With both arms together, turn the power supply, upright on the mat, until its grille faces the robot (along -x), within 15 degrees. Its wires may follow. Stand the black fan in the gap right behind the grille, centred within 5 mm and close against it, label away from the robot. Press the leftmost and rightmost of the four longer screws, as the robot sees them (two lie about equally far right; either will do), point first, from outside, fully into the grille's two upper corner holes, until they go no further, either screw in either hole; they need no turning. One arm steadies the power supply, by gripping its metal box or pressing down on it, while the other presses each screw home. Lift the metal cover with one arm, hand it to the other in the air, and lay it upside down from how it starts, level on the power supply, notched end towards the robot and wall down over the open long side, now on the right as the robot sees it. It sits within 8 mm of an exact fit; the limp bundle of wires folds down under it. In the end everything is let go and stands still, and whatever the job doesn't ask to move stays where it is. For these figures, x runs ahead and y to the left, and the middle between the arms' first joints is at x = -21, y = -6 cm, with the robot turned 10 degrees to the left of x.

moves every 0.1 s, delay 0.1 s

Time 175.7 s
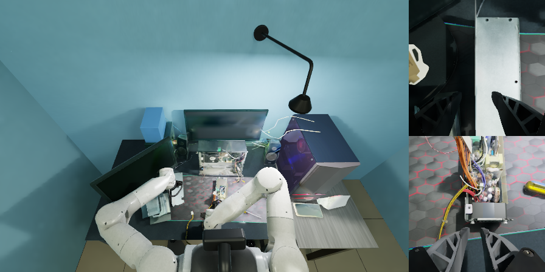C550 R512779334507591541599500483031e568678336 L445786381497597526599500511026e406696305

R500500500500500500540 L500500500500500500474
R500500500500500500532 L500500500500500500494
R500500500500500500520
R500500500500500500508
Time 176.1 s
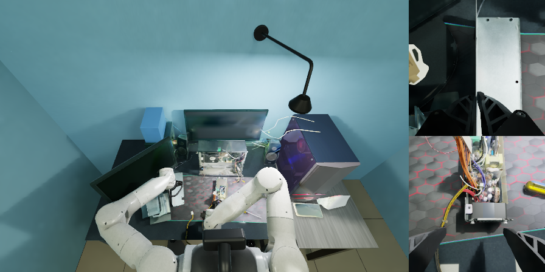C550 R512779334507591541599500483082e569678336 L445786381497597526599500511001e406696305

hold
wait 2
R509492505499499505500 L500486499
R517483511497497510500 L501472499
R523478514497498512500 L507468501502501497499
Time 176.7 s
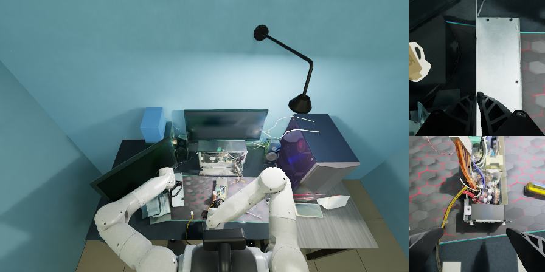C550 R515776336500592539599506486083e578676333 L445782380497597525599500512001e405695304

R523477513497498512500 L512472499502501494499
R519483510498498508500 L512482496501501494499
R513487508499499506500 L510487499501501495499
R510490506499499505500 L510491498501501495499
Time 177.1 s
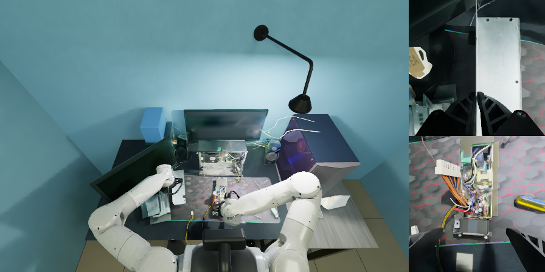C550 R523768340486592536597520489083e601672323 L450774378505596526599492511001e402692301

R511490507499499505500 L510491498501501495499
R509492506499499504500 L509492498501501496499
R509492506499500504500 L510492498501501495499
R509491506498499505500 L512491498501501494499
